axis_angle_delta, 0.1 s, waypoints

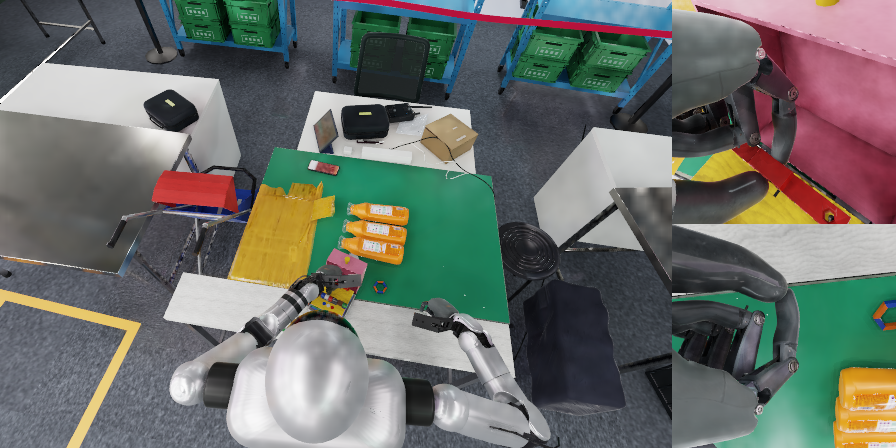R 314 -329 172, 8 47 -88, 91 32 25, 0, tips 27 114 92, 9 123 135, -4 97 79, -24 102 82, -45 98 76. L 445 -20 78, -1 -34 -94, -91 40 -14, 10, tips 7 -111 107, -3 -123 138, -11 -95 78, -31 -98 78, -52 -94 71. Camera -85 -23 1341, 54 2 -84, 8 -100 3

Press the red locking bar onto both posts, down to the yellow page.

right position: 0.0 0.0 0.0; rotation: -0.81 -0.02 0.59 0.2; thumb: 0.0 0.0 0.0; index: 0.0 0.0 0.0; ring: 0.0 0.0 0.0
left position: 0.0 0.0 0.0; rotation: -0.57 0.40 0.72 0.6; gripper: 0.0; thumb: 0.0 0.0 0.1
